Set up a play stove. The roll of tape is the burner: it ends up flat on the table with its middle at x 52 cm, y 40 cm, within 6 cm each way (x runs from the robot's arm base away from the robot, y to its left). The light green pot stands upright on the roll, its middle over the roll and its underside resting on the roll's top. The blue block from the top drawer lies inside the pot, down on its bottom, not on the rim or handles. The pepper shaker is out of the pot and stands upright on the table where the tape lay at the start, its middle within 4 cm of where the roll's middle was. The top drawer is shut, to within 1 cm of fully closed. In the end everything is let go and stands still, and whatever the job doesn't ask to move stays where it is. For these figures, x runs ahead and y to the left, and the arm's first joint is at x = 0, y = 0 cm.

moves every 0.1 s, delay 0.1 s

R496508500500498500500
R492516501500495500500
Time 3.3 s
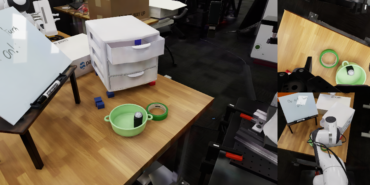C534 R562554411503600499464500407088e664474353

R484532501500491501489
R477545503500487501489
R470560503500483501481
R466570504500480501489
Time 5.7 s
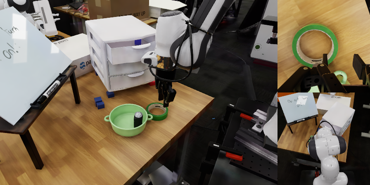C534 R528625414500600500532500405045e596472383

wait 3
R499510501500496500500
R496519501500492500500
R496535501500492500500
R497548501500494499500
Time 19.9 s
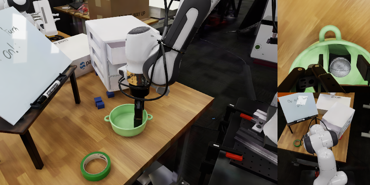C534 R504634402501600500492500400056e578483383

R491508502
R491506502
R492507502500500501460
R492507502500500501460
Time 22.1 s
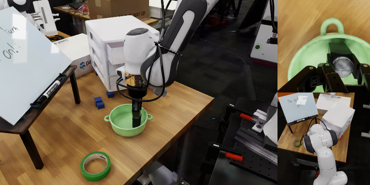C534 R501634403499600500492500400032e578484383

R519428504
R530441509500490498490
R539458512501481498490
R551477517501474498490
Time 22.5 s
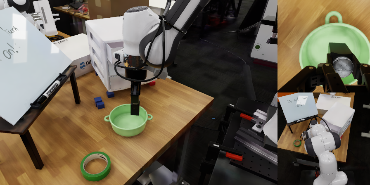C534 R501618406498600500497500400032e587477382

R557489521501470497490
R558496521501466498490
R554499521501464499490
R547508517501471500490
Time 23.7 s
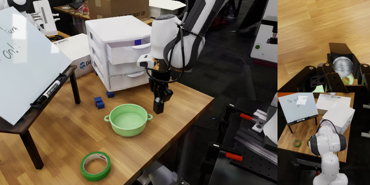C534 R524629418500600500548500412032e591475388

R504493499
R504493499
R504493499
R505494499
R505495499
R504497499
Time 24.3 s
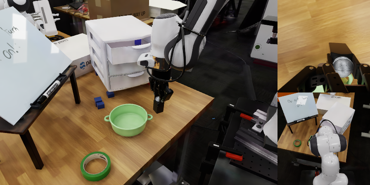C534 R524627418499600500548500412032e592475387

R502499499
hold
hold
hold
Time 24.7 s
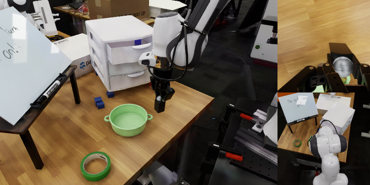C534 R525627417499600500548500412032e593474387

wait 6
R497510501
R496518502
R495524502
R492527503
R492525503
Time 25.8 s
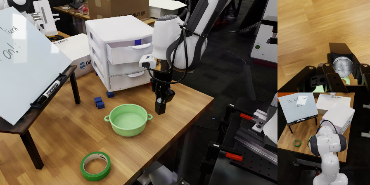C534 R526630417500600500548500412032e591475388

R492522504
R492517504
R493513503
R494509503
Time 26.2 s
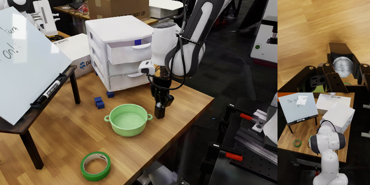C534 R525635417501600500548499412032e587478390

R495506502
R496504502
R497503502
R497503501500500501540
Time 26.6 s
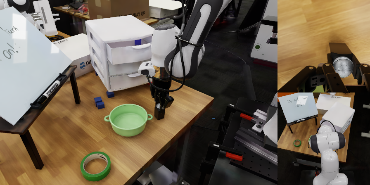C534 R525636417501600500548499412032e586479390

R498502501500500501540
R498502501500500501540
R498502502500500501530
R498502502501500501520
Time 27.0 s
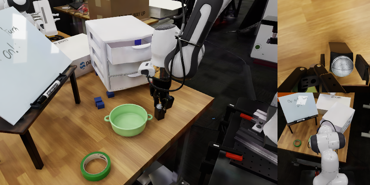C534 R525636417501600499548499412057e586479390

R498502502501500501511
R498503502
R499503501
R500502501
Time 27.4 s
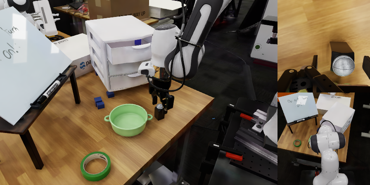C534 R525636417500600500548500412073e586479390

hold
hold
hold
hold
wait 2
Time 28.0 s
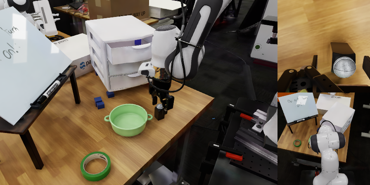C534 R525637418500600500548500412073e586480391

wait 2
R501491498
R503482497
R504466497
R505450496
R503443489
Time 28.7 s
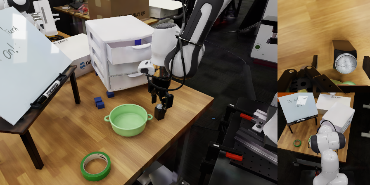C534 R524634418499600501548501412073e588478390

R500442483
R491456470499500498485
R483471459499500498485
R472488448499500498476
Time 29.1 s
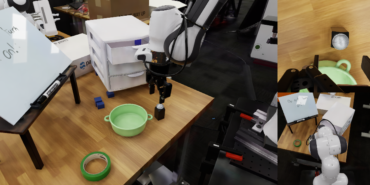C534 R520620415498600501548502412064e596472384

R462499442499500498486
R459504444499500497487
R459508449498500497500
R466510461498501497500
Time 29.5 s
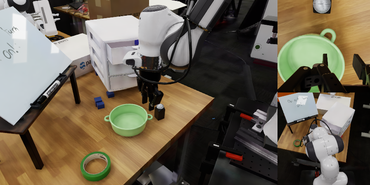C534 R510618398497600501549502413045e594473380

R473510471499501497500
R483507484499501497500
R491504492499500497500
R497502497499500497500
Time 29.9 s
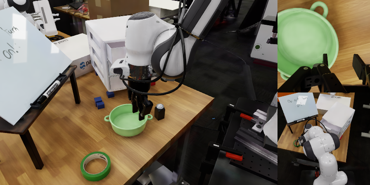C534 R502620389497600501548502412044e588476379

R500500499499500497500
R501500499499500497500
R501500498499500497500
hold
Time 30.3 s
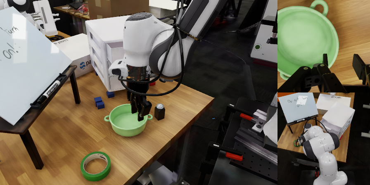C534 R502620389498600500548501412044e587476379

hold
hold
hold
hold
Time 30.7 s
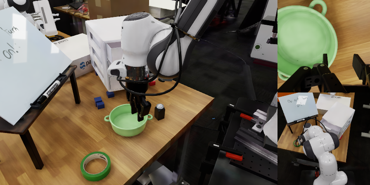C534 R501620389500600500548500413044e587476379

hold
hold
hold
hold
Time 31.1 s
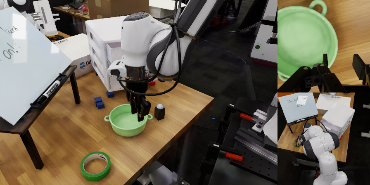C534 R502621389500600500548500412044e586477379

hold
R498509500
R496518500
R496533500
R494545500
R495547500
R495544501
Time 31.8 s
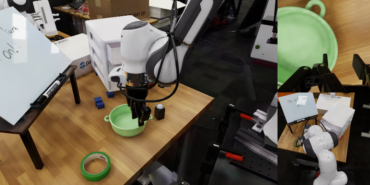C534 R502628388502600499548498412044e582480380

R496533501
R496523502
R496513503502500502500
R497506503503500502500
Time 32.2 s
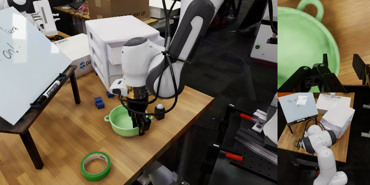C534 R503638387502600498548497412044e576485382

R496502504503499503500
R496501504503499503500
R497501503502499502460
R498501502502499502460
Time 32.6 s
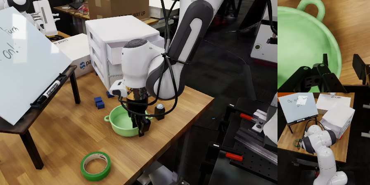C534 R502639388502600498547498412042e575486382

R499501501502499502460
R499502501501500501470
R501501500501500501481
R502501500500500500491
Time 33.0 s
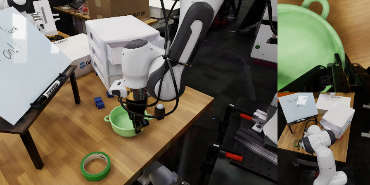C534 R501639388500600500548500412009e575486381

R503501500500500500491
R504501500500500500491
R504501500
R504501500
R504501500
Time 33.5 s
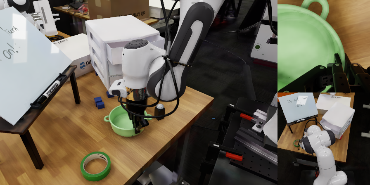C534 R501639388500600500548500412009e575486381

R503501500
R503501500
R503501500
R503501500
R505492500
R507482499
R507466497
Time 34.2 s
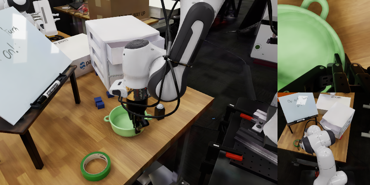C534 R501639388499600500548501412009e575485381

R505451496
R499448485
R491448474
R481461456
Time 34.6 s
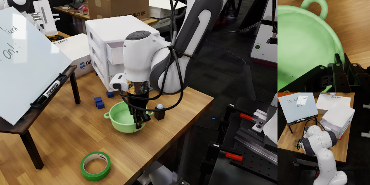C534 R501631387499600501548501412008e580482379

R473474442
R463485430
R455492425
R451496424
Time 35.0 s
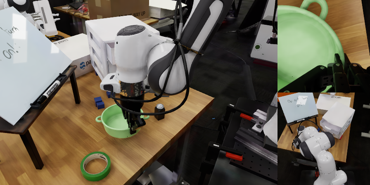C534 R496624371498600500548501412008e582480374

R449500425
R452501432
R455501439
R461500452
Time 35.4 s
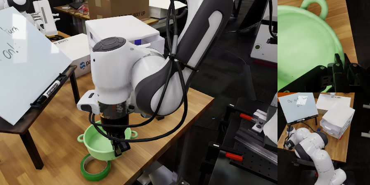C534 R485624349498600500549501413008e575485367

R467498463
R475497478
R482495489
R487494495
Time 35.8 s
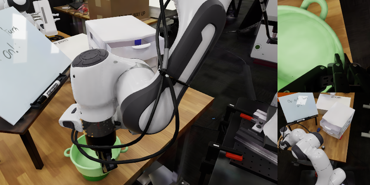C534 R478626338499600500548501412008e571490363

R490493498
R491492498
R492492498
R492493498
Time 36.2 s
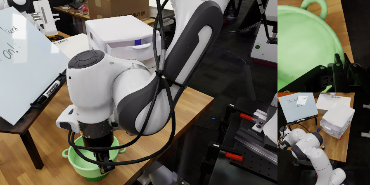C534 R477626338499600500548501412008e570491363

R495496498
R498499498
hold
hold
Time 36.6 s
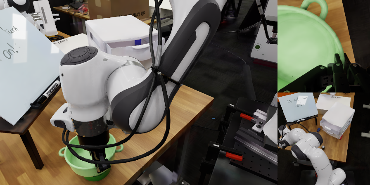C534 R475624337500600501548501412008e569491363

hold
hold
hold
hold
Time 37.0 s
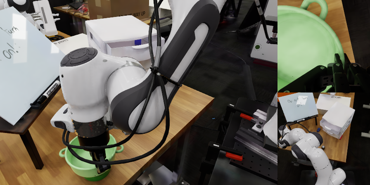C534 R475624337500600500548500412008e569492363

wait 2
R498506500
R496514499
R495519499
R493523499
R492522499
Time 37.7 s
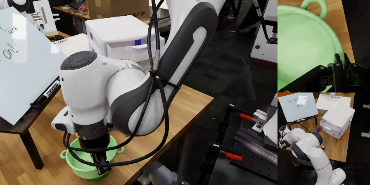C534 R476627337501600500548500412008e568493363

R492519499
R492514499
R492511499
R495509499
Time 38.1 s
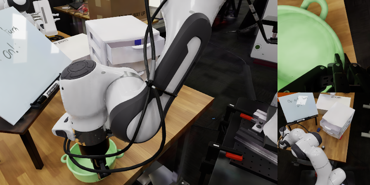C534 R475631337502600500548500412008e566496363

R497509500
R497509500
R498509500
R499509500500500502535
R500509500499500502535
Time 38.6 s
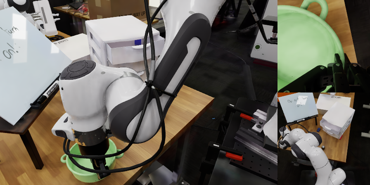C534 R475631337501600500548500412009e566496363

R500508500499500502532
R500506501500500501522
R499505501500500501512
R499504501
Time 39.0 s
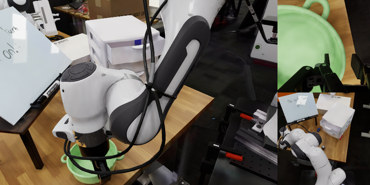C534 R475632337501600500548500412041e565496363

R499504501
R499504501
R499504501
R499503501
hold
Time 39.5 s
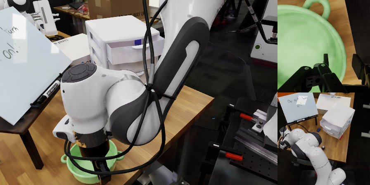C534 R475633337501600500548500412042e565497363

hold
hold
hold
R502499499
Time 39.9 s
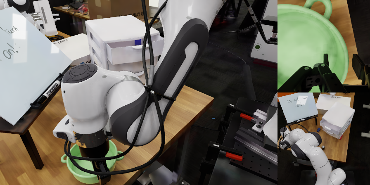C534 R475633337500600500548500412042e565497363

R502499499
R502499499
hold
hold
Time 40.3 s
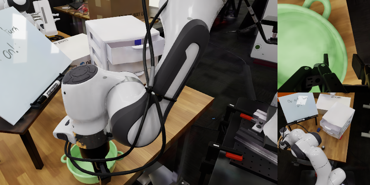C534 R475633337500600500548500412042e565497362

R501498501
R501498501
R503488501
R505478501
R506459503
R508444506
R513436516499505499500
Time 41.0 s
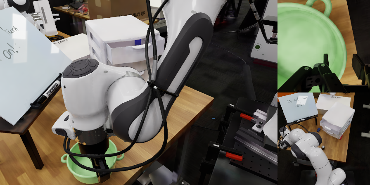C534 R474628337499600501548501412042e568494363

R517435526499511498500
R523440545499521497500
R527445558499529497500
R532448568499534497506
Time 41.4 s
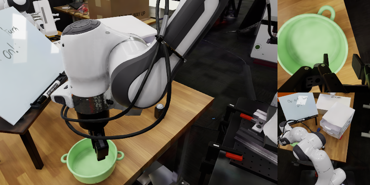C534 R476610345498600501537501407042e577484365

R536449571499536497506
R539449571499536497507
R539448569499537498500
R538448568498537498500
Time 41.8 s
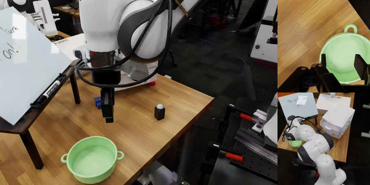C534 R482596367498600501503501400050e589475370

R537449567498538498500
R534453566498539498500
R531457565498540498500
R527461566498538498500
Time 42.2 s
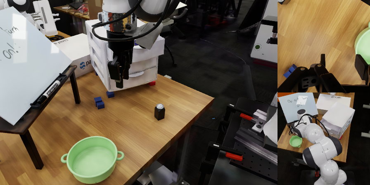C534 R491582390498600501465501406051e601469374

R524464567498535498500
R521467571498531498500
R517467575498528498500
R512469579498527498505
